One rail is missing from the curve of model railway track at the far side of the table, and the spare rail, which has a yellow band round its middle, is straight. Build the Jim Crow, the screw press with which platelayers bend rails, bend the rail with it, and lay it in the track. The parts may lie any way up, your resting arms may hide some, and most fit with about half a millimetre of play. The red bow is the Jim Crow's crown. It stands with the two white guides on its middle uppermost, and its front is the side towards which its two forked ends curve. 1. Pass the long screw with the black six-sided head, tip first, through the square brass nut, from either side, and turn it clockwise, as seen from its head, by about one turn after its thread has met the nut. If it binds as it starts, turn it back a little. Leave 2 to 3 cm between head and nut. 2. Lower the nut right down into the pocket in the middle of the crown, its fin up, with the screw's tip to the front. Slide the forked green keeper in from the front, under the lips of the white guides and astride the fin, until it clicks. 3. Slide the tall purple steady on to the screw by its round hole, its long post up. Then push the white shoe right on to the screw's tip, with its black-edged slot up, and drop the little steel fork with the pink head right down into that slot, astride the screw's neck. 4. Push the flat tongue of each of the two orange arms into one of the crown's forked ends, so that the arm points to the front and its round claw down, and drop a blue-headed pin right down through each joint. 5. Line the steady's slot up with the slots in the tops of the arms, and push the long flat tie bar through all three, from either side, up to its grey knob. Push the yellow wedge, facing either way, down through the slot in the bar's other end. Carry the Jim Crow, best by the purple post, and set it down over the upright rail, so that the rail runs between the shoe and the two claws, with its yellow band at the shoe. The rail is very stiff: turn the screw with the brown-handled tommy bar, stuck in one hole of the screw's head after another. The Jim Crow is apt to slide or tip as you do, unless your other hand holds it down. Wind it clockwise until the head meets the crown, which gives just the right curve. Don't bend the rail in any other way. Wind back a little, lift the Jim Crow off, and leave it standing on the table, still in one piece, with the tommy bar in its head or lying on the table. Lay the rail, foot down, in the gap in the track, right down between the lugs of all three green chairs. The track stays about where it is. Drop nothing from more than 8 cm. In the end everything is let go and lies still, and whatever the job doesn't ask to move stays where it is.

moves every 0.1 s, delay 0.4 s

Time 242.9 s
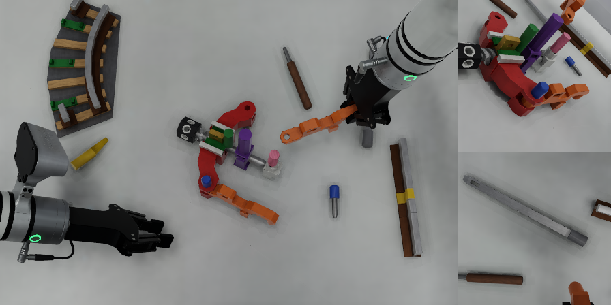C569 R541669329486599508529511405014e560549286 L477682290579561502545444430028e400596251

R494515499497518503490
R494516498497518504490
R494517497497517504490
R495516498497517503490
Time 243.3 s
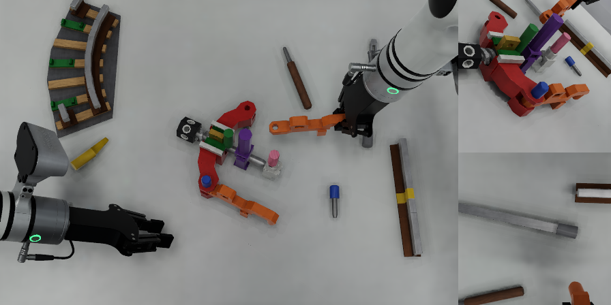C569 R539675329484598509505510401014e559553287 L477682290579561502545444430028e400596251

R496514498498515503490
R497510499499510502490
R499508499499507502490
R498508499499505501490
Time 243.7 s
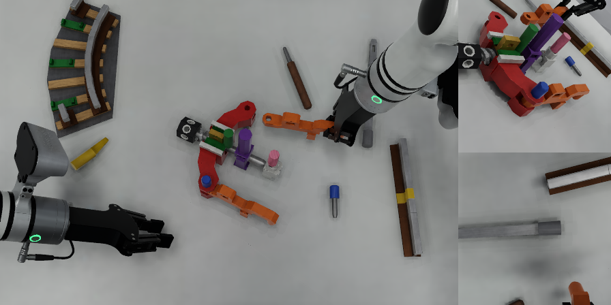C569 R537682328481598509475504403014e558559287 L477682290579561502545444430028e400596251

R499508500499504501490
R498507500499504501490
R499508499499504501490
R498507498499503501490
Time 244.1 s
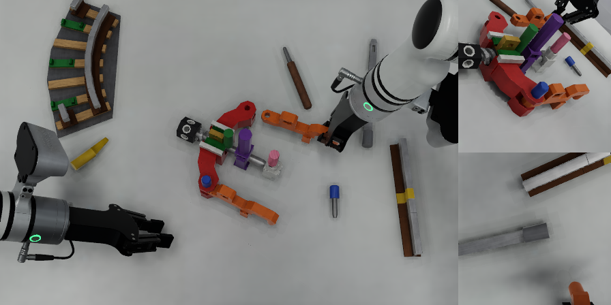C569 R536685328480597510462502407014e557562287 L477682290579561502545444430028e400596251

R500504498
hold
hold
hold
